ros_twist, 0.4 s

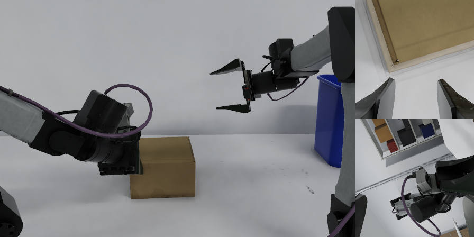R 382 -106 256, 21 94 -25, -34 -17 -93, 87. L 231 106 103, 81 -30 -50, -24 -95 19, 38. Camera -398 -15 464, 94 2 -35, 2 -100 0

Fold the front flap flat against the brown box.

right_twist: {linear: {x: 0.000, y: 0.000, z: 0.000}, angular: {x: 0.00, y: 0.00, z: 0.00}}
right_gripper: {position: 0.087}
left_twist: {linear: {x: -0.004, y: 0.147, z: 0.074}, angular: {x: -0.01, y: -0.02, z: 0.00}}
left_gripper: {position: 0.087}
